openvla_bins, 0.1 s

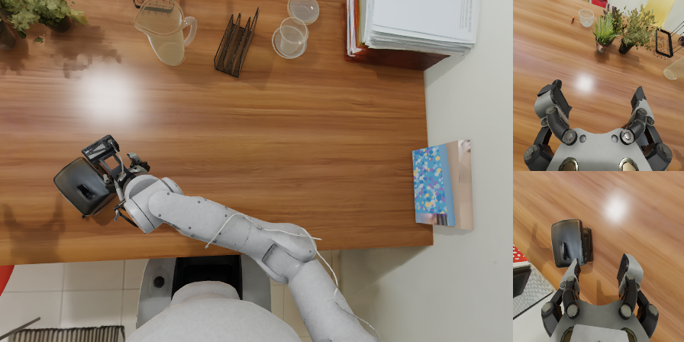R -360 -6 742, -65 -30 70, 71 -58 40, 71. L -673 -68 589, -24 -85 46, 96 -27 1, 111. Camera 921, 16 -9 -98

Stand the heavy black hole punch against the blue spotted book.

117 132 130 127 128 125 153 128 128 128 128 128 128 232
